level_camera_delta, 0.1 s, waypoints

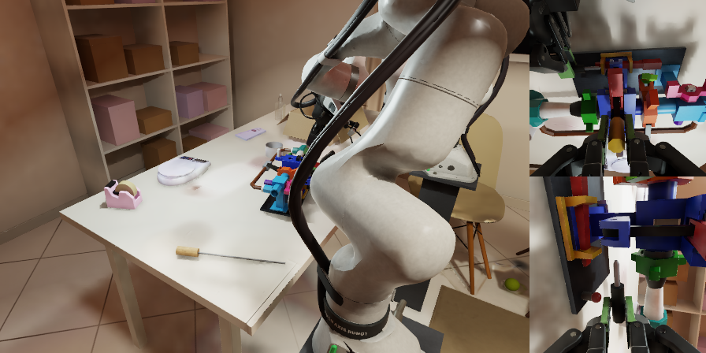R 181 576 1101, -89 30 34, -28 -95 11, 14. L 145 457 1028, -30 95 12, -36 0 -93, 17. Camera 642, 0 48 88, 100 1 0

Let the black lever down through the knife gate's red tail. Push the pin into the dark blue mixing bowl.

R498501498500499500486 L501500499500500498484
